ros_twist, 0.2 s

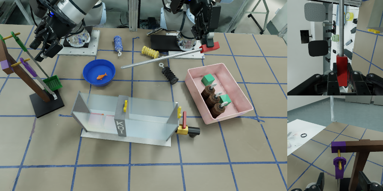R 471 -330 377, 44 -71 -54, -85 -52 0, 64. L 507 229 472, 89 13 -44, -43 -6 -90, 20. Camera 874 6 796, -50 7 -87, 2 100 7

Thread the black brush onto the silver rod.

right_twist: {linear: {x: 0.000, y: 0.000, z: 0.000}, angular: {x: 0.00, y: 0.00, z: 0.00}}
right_gripper: {position: 0.065}
left_twist: {linear: {x: -0.039, y: -0.009, z: 0.016}, angular: {x: -0.07, y: -0.09, z: -0.01}}
left_gripper: {position: 0.000}
